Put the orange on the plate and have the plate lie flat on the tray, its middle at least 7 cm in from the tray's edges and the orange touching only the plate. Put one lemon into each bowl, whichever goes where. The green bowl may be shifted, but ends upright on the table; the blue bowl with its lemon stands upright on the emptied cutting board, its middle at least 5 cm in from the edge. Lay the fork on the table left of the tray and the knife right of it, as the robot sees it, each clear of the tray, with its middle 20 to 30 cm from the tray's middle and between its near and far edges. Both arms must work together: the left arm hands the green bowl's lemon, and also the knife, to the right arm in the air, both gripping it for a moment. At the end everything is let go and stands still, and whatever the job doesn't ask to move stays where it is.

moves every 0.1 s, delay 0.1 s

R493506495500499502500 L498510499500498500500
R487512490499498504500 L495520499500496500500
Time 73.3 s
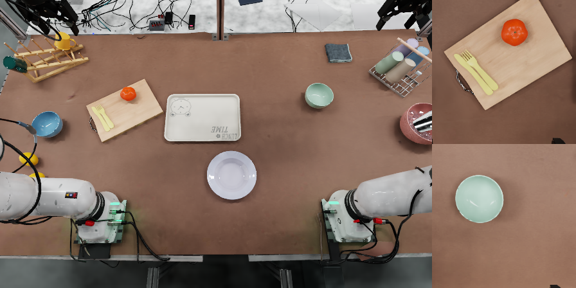C569 R644646408501599490600500508090e639593298 L379639395499600494600500496089e377591283

R478520483499497506495 L492533499501493500494
R470525478499496508495 L490542498502491500494
R466527473500495510493 L488546495502489500491
R465526469500495511500 L488546492502489500500
R465524467501495511495 L488545489503489500494
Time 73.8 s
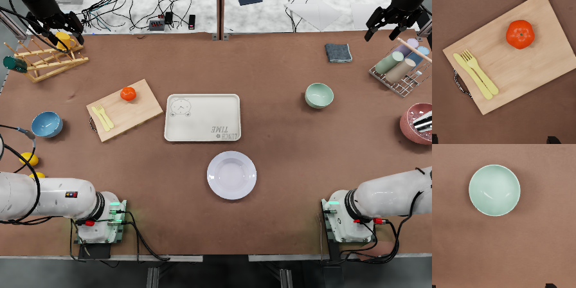C569 R637655404495599485599506510084e639593296 L376652397499600493600501503082e377591283

R466524466501495511500 L488543489503489500500
R466524467501495511495 L489543488503489500494
R466525467501495511500 L489543488503489500500
R466525468501496511495 L489543489504489500493
R466525468501496511500 L488542490504489500500
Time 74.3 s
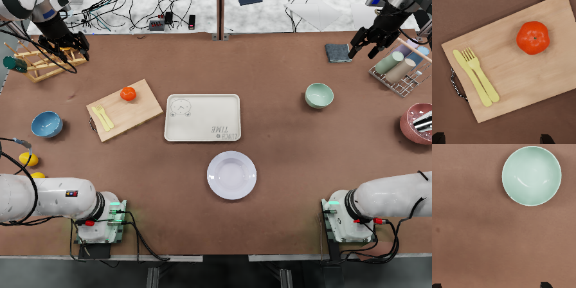C569 R625666395485597482597518515078e639591289 L372669396500600493599501516074e376590281

R466524468501496511494 L488542490503488500493
R466524469502496511500 L488541490503488500500
R466524469502496511495 L489541491503488500493
R466524469502496511500 L489542492503489500500
R466523469501496511495 L489543493503489500493
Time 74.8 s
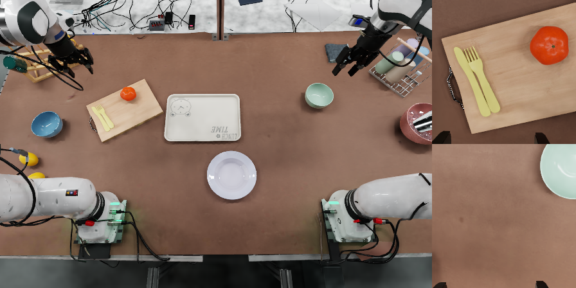C569 R614677385475594478594529519070e639591284 L368687394500600495596501528065e376590281

R466523469501496510500 L489544495503489500500
R467523470501496510495 L488545496503489500494
R467523471502496511500 L488547497502489500500
R467522471502496511494 L488547498502489500494
R467522471502496511500 L488548499502488500500
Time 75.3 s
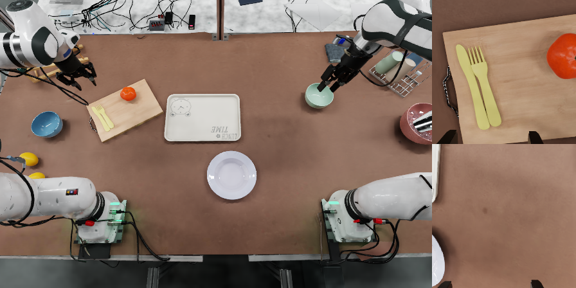C569 R602689376467590474589540523064e639590281 L364703391500600497592501540057e375591283

R467521471501496511494 L489548500502488500493
R467521471501496511500 L489547500501489500500
R467521472501497511495 L489547499501489500493
R468522473502497510500 L489547500502489500500
R468523473501497510495 L489548500502488500493
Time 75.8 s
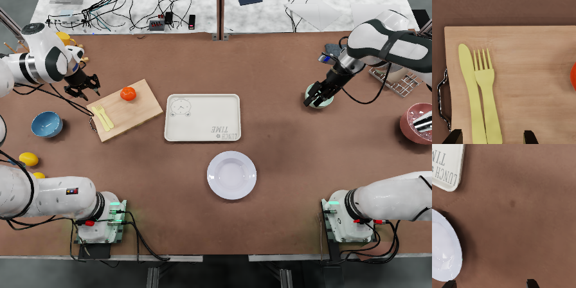C569 R591699366458585469582550526057e639590281 L360721391500600498586501551048e374592291

R468524474501497510500 L490548499502488500500
R467524475501497511495 L491548499501490500500
R468525476501497510500 L492548500501492500500
R468527477500496510495 L494544501501495500500
R467529478500496510500 L495540502501496500500
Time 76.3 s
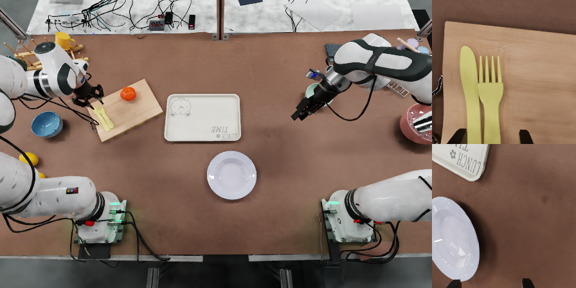C569 R579708356450580466575560529051e638591281 L357738390500600499580501560043e372595301

R467530479499496510494 L497527502501497500500
R467531480499497510500 L498515502
R468532480499497509494 L498505502
R468531480499497509500 L498499503
R468531480499496509495 L498498503
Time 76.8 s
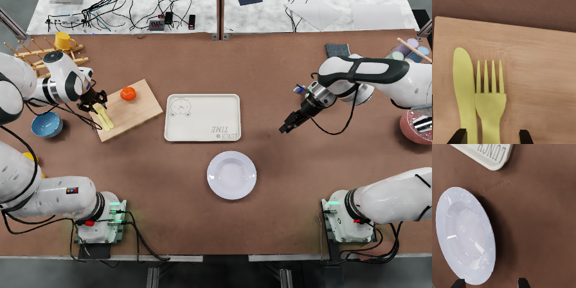C569 R568719347443572461566569531043e634591288 L357747389499600498580502561043e371598308

R467531480499496509500 L499498502
R467531480499496509495 L500498501
R468531481499497509500
R477523487500498507500 L502499500
R479520490500498506500 L502499500
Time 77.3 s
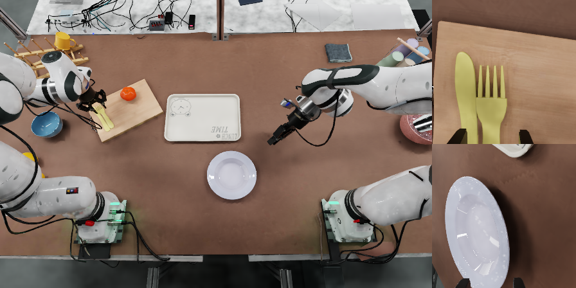C569 R557729338438565456557576532037e628594297 L356747390499600500578501562043e371598308

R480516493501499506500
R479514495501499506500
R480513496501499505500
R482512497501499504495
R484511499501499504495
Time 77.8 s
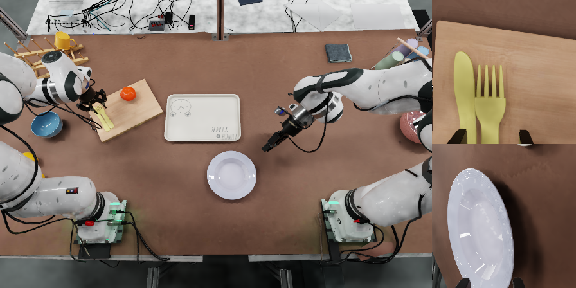C569 R552735333436561453551580532037e624596303 L356747390500600500578501562043e371598308

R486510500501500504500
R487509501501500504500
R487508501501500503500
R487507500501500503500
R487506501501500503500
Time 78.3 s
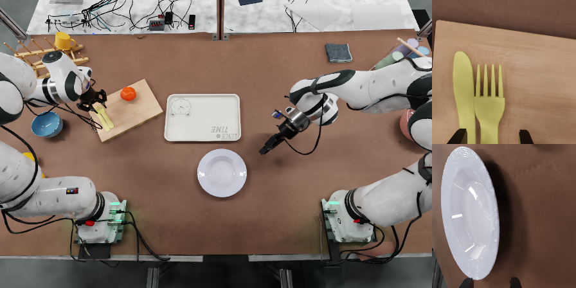C569 R549738331435558452549581532032e621598306 L356747390500600500578501562043e371598308

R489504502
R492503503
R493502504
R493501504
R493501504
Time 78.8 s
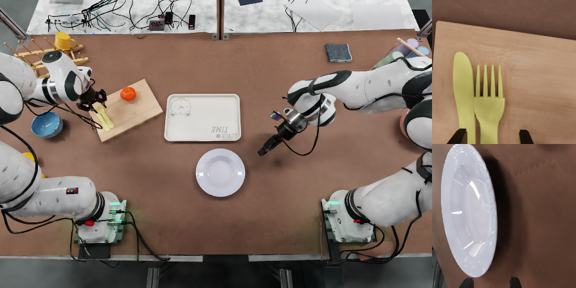C569 R548739330434558451548582532032e620599308 L356746390500600500578500562043e371598308

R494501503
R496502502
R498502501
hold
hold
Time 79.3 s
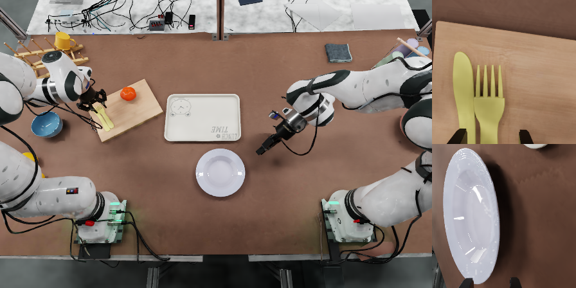C569 R546739331433557452547582533032e620599308 L356746390500600500578500562043e371598308

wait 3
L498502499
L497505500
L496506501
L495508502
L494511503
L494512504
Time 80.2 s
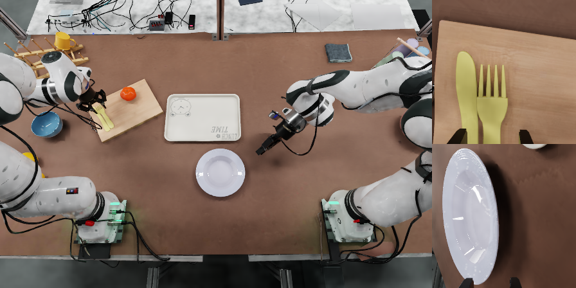C569 R546740331433557452547582533032e620599309 L356747390499600500578501563043e371598308

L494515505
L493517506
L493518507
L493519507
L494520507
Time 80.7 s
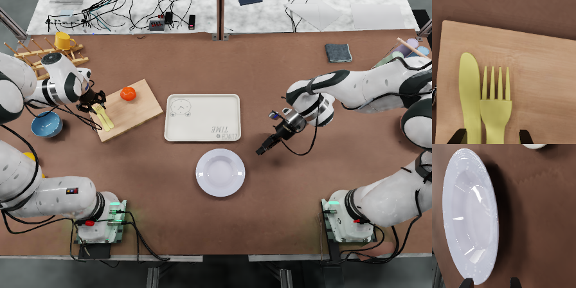C569 R546740331433557452547582533032e620599309 L355748389499600499578501563043e371599309

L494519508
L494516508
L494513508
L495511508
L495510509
